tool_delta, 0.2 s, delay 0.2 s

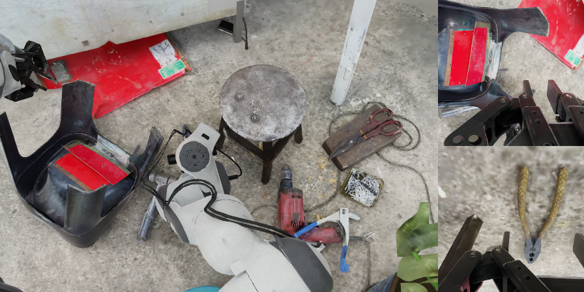R -84 1159 504, -8 91 41, -98 0 -21, 70. L -406 798 530, 12 95 29, 36 -31 88, 24. Camera 1226, 0 91 42, 100 0 0

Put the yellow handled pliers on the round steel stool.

R500501526500500500501 L500500500500500500501
